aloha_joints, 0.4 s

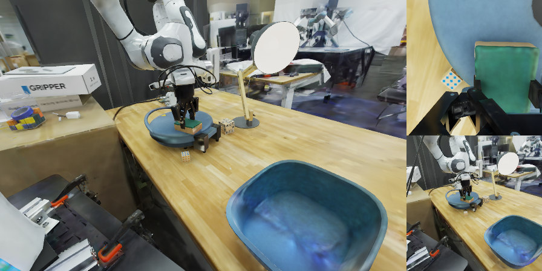R joints 19 28 -17 -121 13 147 83, 574 13 118, -2 -1 -100, 100 -2 -1, 56. Camera 65 -417 423, 72 51 -48, 55 -84 -6
[0.326, 0.496, -0.293, -2.107, 0.224, 2.564, 1.443, 0.64]

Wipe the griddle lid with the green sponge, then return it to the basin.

[0.444, 0.404, -0.286, -2.291, 0.233, 2.669, 1.549, 0.46]
